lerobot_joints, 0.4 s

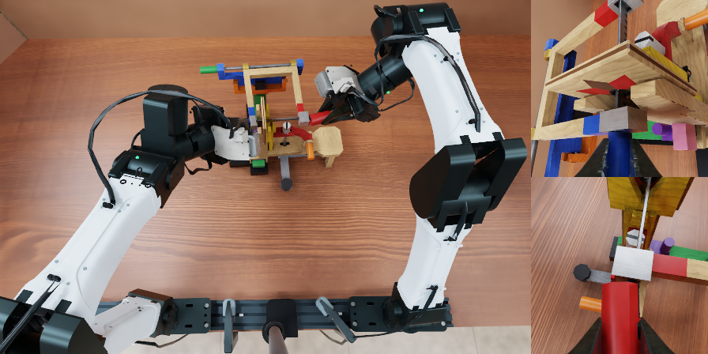R joints 6 127 123 -96 -43 -103, 382 -94 199, -19 67 -72, 97 26 -2, 21. L joints -15 81 53 -11 30 75, 364 74 205, 54 -65 -53, -73 -5 -68, 13. Camera 62 30 787, 31 0 -95, -1 -100 0
{"right_j1.pos": 6.1, "right_j2.pos": 127.1, "right_j3.pos": 123.3, "right_j4.pos": -96.0, "right_j5.pos": -43.4, "right_j6.pos": -103.0, "right_grip.pos": 23, "left_j1.pos": -14.6, "left_j2.pos": 80.6, "left_j3.pos": 53.0, "left_j4.pos": -10.5, "left_j5.pos": 30.0, "left_j6.pos": 75.5, "left_grip.pos": 14}

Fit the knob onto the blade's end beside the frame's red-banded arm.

{"right_j1.pos": 6.2, "right_j2.pos": 127.1, "right_j3.pos": 124.0, "right_j4.pos": -96.3, "right_j5.pos": -43.0, "right_j6.pos": -102.3, "right_grip.pos": 10, "left_j1.pos": -14.6, "left_j2.pos": 80.6, "left_j3.pos": 53.1, "left_j4.pos": -10.5, "left_j5.pos": 30.0, "left_j6.pos": 75.5, "left_grip.pos": 1}
